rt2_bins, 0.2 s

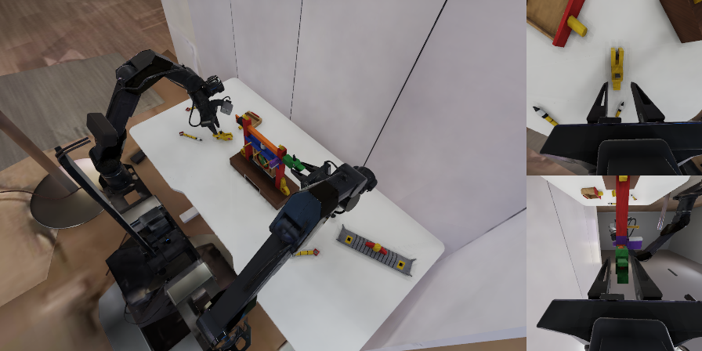R 430 -162 224, 0 97 -26, -100 0 0, 35. L 410 273 63, 17 -20 -96, -70 -71 2, 41. Camera 30 -471 900, 37 43 -82, 76 -65 0

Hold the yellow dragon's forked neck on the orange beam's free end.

0 128 128 128 128 128 128 161 129 128 128 128 128 128 149
